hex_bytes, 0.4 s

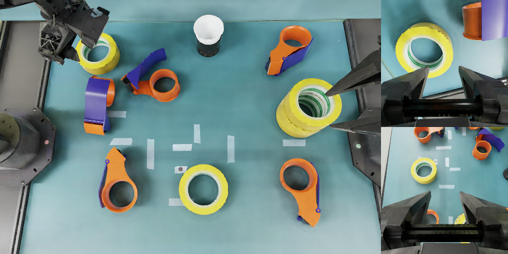R 199 356 128, -71 70 0, 1 1 100, 44. L -301 575 374, 0 100 1, -33 1 -94, 46. Camera 679, -4 96 28, 100 4 0

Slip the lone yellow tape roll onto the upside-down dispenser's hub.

80080080080080080049C7E381A8817E580082046B
